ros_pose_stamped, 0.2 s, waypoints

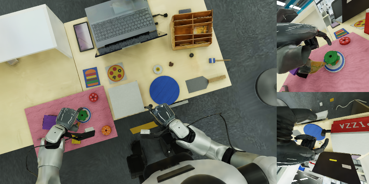R 279 -5 97, 18 30 -94, 94 22 25, 70, tips 23 94 133, 19 170 137, 2 107 74, -20 110 78, -39 109 74. L 397 352 66, -2 -4 -100, -90 44 0, 64, tips 55 -98 122, 65 -170 128, 28 -105 68, 7 -114 72, -12 -119 68. Camera 348 44 1263, 6 -2 -100, -34 -94 0
right_pose: {position: {x: 0.2794, y: -0.0052, z: 0.0971}, orientation: {x: -0.599, y: -0.781, z: -0.175, w: 0.020}}
right_gripper: {position: 0.0701}
right_thumb: {thumb_x: 0.0233, thumb_y: 0.0942, thumb_z: 0.1327}
right_index: {index_x: 0.0188, index_y: 0.1704, index_z: 0.1369}
right_middle: {middle_x: 0.0020, middle_y: 0.1071, middle_z: 0.0742}
right_ring: {ring_x: -0.0195, ring_y: 0.1101, ring_z: 0.0777}
right_little: {little_x: -0.0395, little_y: 0.1087, little_z: 0.0743}
left_pose: {position: {x: 0.3969, y: 0.3519, z: 0.0655}, orientation: {x: 0.530, y: -0.848, z: 0.011, w: 0.021}}
left_gripper: {position: 0.0637}
left_thumb: {thumb_x: 0.0552, thumb_y: -0.0979, thumb_z: 0.1222}
left_index: {index_x: 0.0647, index_y: -0.1695, index_z: 0.1275}
left_middle: {middle_x: 0.0284, middle_y: -0.1051, middle_z: 0.0675}
left_ring: {ring_x: 0.0073, ring_y: -0.1142, ring_z: 0.0720}
left_little: {little_x: -0.0124, little_y: -0.1193, little_z: 0.0681}

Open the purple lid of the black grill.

right_pose: {position: {x: 0.2793, y: -0.0051, z: 0.0973}, orientation: {x: -0.599, y: -0.781, z: -0.174, w: 0.020}}
right_gripper: {position: 0.0731}
right_thumb: {thumb_x: 0.0234, thumb_y: 0.0948, thumb_z: 0.1324}
right_index: {index_x: 0.0188, index_y: 0.1699, index_z: 0.1370}
left_pose: {position: {x: 0.3958, y: 0.3854, z: 0.0826}, orientation: {x: 0.530, y: -0.848, z: -0.009, w: -0.014}}
left_gripper: {position: 0.0554}
left_thumb: {thumb_x: 0.0552, thumb_y: -0.0995, thumb_z: 0.1216}
left_index: {index_x: 0.0641, index_y: -0.1676, index_z: 0.1280}
